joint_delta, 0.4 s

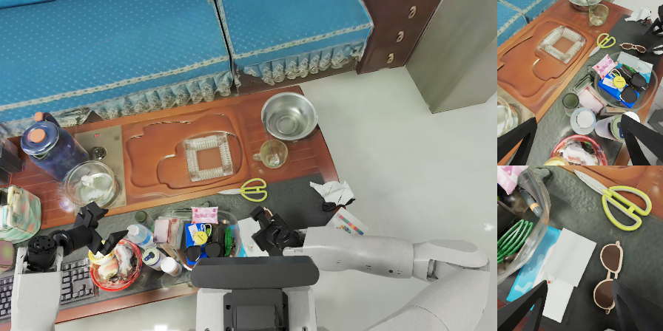R joints -44 -51 90 124 -80 -32 -44, 384 -29 102, 43 37 -83, 66 -75 1, 70. L joints -41 42 44 -130 20 42 62, 356 399 320, 52 -52 -67, -70 -71 0, 90. Camera 80 1 1307, 41 1 -91, -2 -100 -2

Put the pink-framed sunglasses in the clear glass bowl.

R547483468484499533484501 L500500500500500500500499
